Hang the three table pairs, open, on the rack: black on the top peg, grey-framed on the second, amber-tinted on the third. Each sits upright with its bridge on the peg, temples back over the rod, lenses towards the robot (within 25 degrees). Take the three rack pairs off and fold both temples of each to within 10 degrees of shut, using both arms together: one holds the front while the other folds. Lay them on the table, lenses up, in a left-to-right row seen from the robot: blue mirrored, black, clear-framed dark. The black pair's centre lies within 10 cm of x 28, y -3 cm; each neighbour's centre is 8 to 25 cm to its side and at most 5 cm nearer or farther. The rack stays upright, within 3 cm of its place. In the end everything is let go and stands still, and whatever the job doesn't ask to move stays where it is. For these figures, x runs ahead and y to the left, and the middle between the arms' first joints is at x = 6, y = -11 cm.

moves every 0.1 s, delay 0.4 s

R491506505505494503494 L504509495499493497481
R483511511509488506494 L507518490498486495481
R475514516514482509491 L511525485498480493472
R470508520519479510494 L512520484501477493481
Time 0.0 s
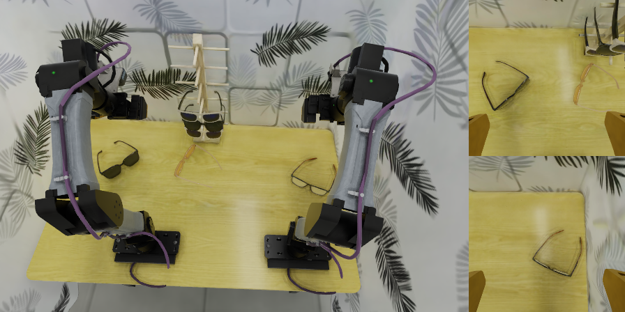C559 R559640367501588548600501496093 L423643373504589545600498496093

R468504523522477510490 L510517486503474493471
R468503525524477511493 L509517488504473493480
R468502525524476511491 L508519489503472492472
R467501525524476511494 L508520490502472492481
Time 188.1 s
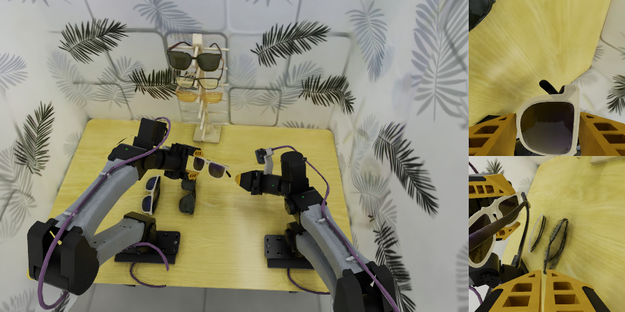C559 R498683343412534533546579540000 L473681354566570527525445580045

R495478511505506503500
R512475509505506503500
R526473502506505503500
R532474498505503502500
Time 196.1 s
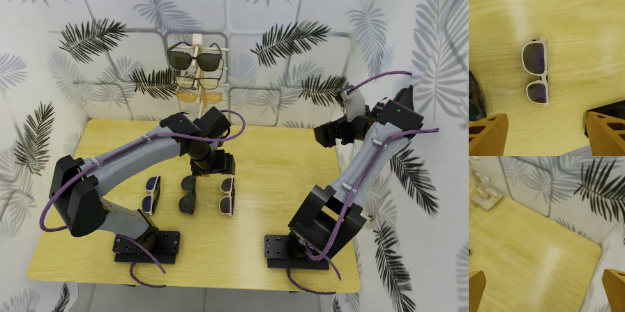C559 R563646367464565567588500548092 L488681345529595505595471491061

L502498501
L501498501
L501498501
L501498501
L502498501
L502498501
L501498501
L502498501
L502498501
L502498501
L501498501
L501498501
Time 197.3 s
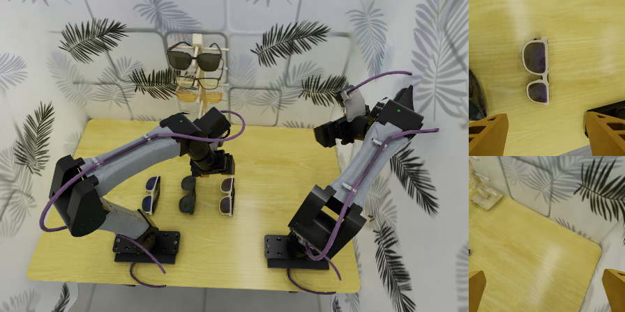C559 R563646367464565567588500548092 L488681345529596505596471492061

hold
hold
hold
hold
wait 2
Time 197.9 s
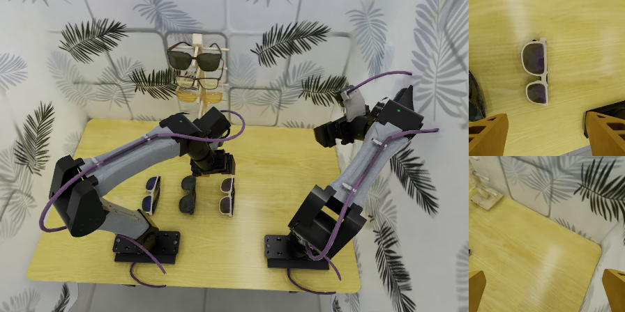C559 R563646367464565567588500548092 L488681345530595506595471492061

hold
hold
hold
hold
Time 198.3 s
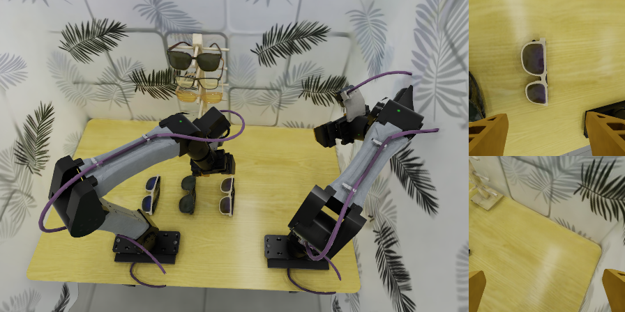C559 R563646367464565567588500548092 L488681345530595506595471492061

hold
hold
hold
hold
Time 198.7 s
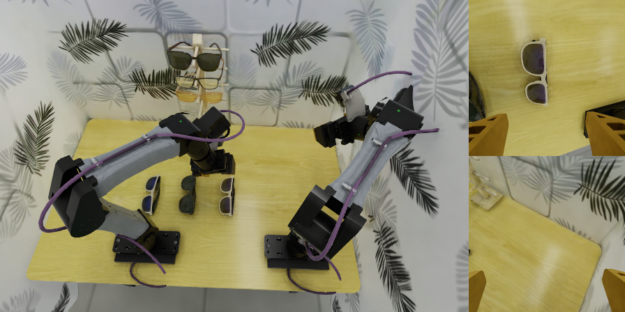C559 R563646367464565567588500548092 L488681345530595506595471492061

hold
hold
hold
hold
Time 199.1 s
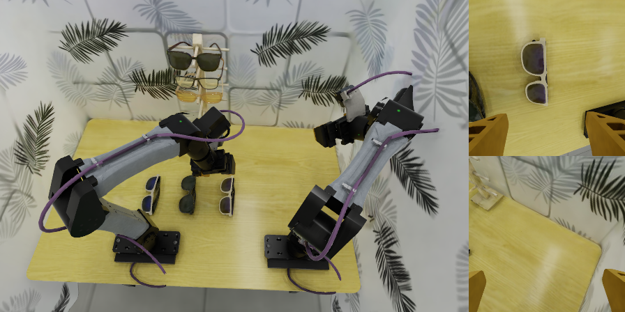C559 R563646367464565567588500548092 L488681345530595506595471492061

done
